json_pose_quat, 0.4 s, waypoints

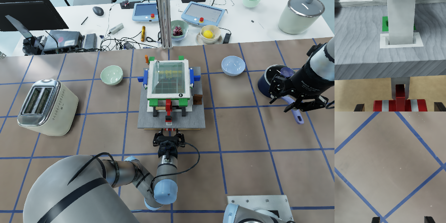R 402 -365 333, 0 -1 -100, -66 -75 0, 44. L 414 -3 71, 87 -5 -49, -5 -100 0, 66. Camera 182 -28 795, 41 4 -91, -2 -100 -6
{"right": {"position": [0.402, -0.365, 0.333], "rotation": [0.003, 0.935, -0.354, 0.002], "gripper": 0.044}, "left": {"position": [0.414, -0.003, 0.071], "rotation": [0.012, 0.864, -0.024, 0.503], "gripper": 0.066}}

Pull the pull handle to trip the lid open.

{"right": {"position": [0.399, -0.367, 0.334], "rotation": [0.000, 0.933, -0.361, 0.001], "gripper": 0.043}}
